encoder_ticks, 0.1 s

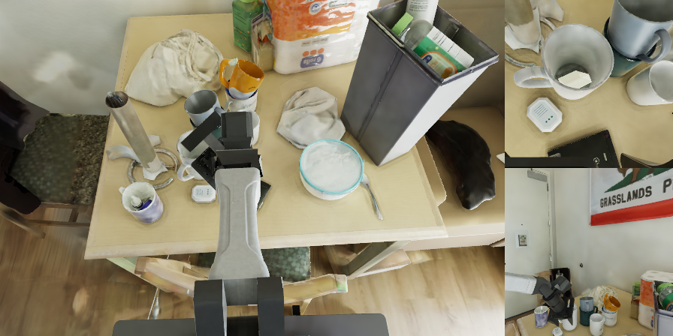R joints 1 119 98 -36 -15 -41, 502 21 111, 52 26 -81, 67 -72 19, 69. Camera 149 -9 788, 48 -2 -88, -4 -100 0
2055,3401,3158,1640,1879,1581,69

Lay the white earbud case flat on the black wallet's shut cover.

2110,3310,2974,1889,2003,1812,72
